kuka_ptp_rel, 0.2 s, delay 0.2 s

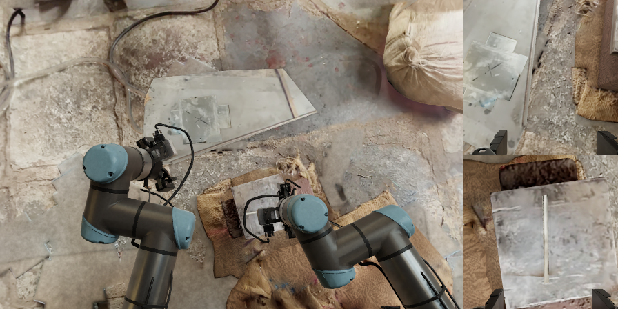R joints 111 -82 95 -102 -90 108, 461 -55 250, 0 0 -100, 100 5 0, 88. L joints 72 -77 85 -106 -100 -128, 617 265 299, 7 -20 -98, -94 -34 0, 87. Camera 499 93 1202, 14 -1 -99, -9 -100 0

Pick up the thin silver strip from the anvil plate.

; hold
